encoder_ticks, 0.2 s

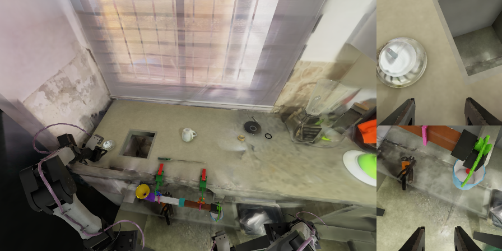R joints 113 130 62 -33 42 104, -18 -74 -56, 67 14 -73, 23 -97 3, 23. L joints 30 109 69 -24 34 50, 418 525 90, 60 -30 -74, -47 -88 -2, 38. Camera -79 64 875, 64 -3 -77, -4 -100 0
3338,3531,2758,1670,2524,3230,23,2387,3289,2836,1779,2439,2621,38

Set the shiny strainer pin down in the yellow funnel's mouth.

3338,3531,2758,1670,2524,3230,23,2384,3360,2906,1876,2392,2450,39
